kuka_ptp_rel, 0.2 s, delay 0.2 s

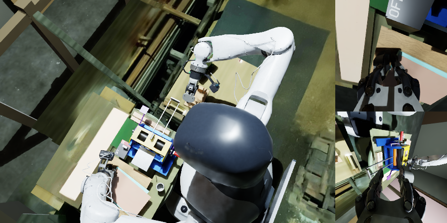R joints -90 20 72 -110 -121 14 -68, 256 -276 285, -18 75 -64, -3 64 77, 43. L joints 159 72 -103 -81 -4 -20 5, 448 205 79, 13 -35 -93, -94 -34 0, 0. Camera 150 125 1337, 15 -27 -95, -87 -50 0

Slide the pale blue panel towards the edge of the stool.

R: GRIP(44.0)
L: PTP_REL {A1 -0.72, A2 -0.12, A3 0.07, A4 -2.91, A5 -0.02, A6 2.20, A7 0.02}
